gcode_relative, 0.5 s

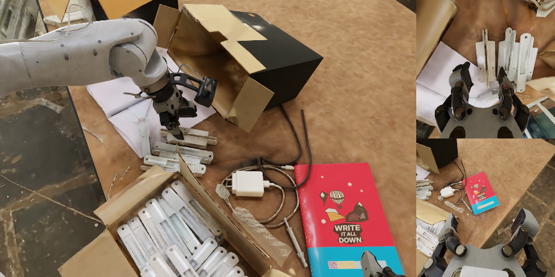R 458 -338 260, 79 22 -57, 29 -96 2, 121. L 562 174 53, 16 -33 -93, -89 -45 0, 57. Camera 196 -203 714, 46 37 -81, 63 -78 0

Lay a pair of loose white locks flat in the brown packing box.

T2 G91 G1 X3.8 Y-1.8 Z-8.7 A0.1 B-0.4 C1.6 S58.2
